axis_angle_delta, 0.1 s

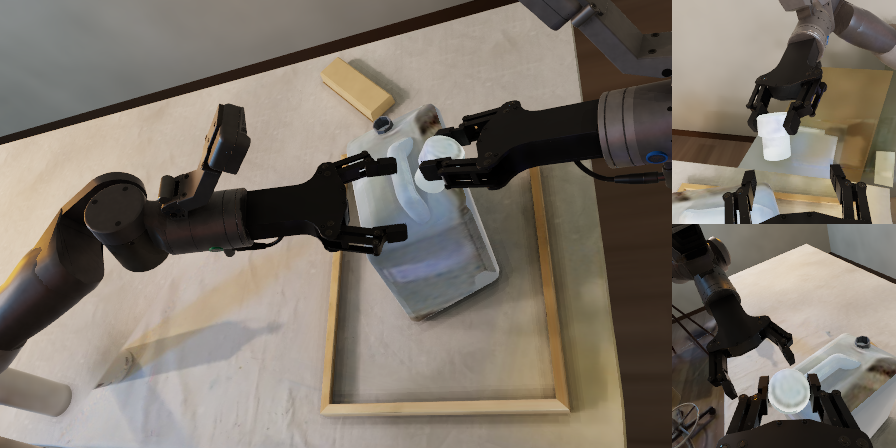R 427 -49 312, 3 98 -20, 96 -9 -28, 36. L 393 2 293, 29 -90 -31, -95 -32 3, 71. Camera 142 -207 717, 41 48 -78, 22 -88 -43

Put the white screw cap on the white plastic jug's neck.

right position: 2.7 0.8 -0.4; rotation: -0.72 -0.43 0.54 5.5; gripper: 0.0
left position: -0.1 3.7 -0.7; rotation: 0.62 -0.23 0.75 2.7; gripper: 7.2
